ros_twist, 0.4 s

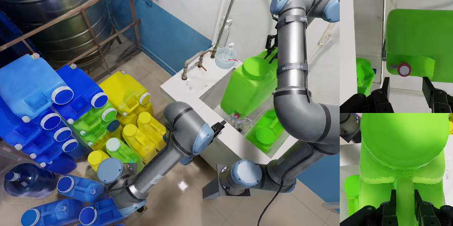R 471 -413 419, -25 31 -92, 77 63 0, 23. L 284 -260 97, 63 -77 0, 7 5 100, 47. Camera -165 23 1082, 46 2 -89, 2 -100 -1

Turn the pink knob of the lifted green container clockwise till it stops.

right_twist: {linear: {x: 0.000, y: 0.000, z: 0.000}, angular: {x: 0.00, y: 0.00, z: 0.00}}
right_gripper: {position: 0.000}
left_twist: {linear: {x: 0.057, y: -0.099, z: 0.005}, angular: {x: 0.00, y: 0.00, z: 0.00}}
left_gripper: {position: 0.047}
